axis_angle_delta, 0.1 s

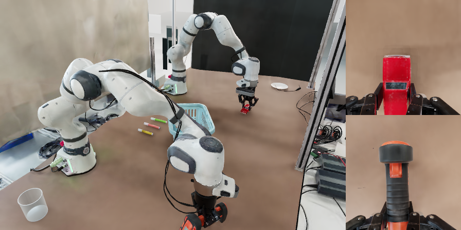R 700 -578 84, 1 1 -100, 87 -49 0, 33. L 595 430 46, 2 0 -100, -99 14 -2, 44. Camera 882 -1126 857, -43 75 -50, 87 49 0

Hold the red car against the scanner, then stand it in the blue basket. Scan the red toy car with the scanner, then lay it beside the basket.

right position: -3.3 4.2 6.1; rotation: -0.09 0.08 -0.99 11.6; gripper: 0.0
left position: -2.4 -3.5 5.8; rotation: -0.44 0.29 0.85 4.0; gripper: 0.3
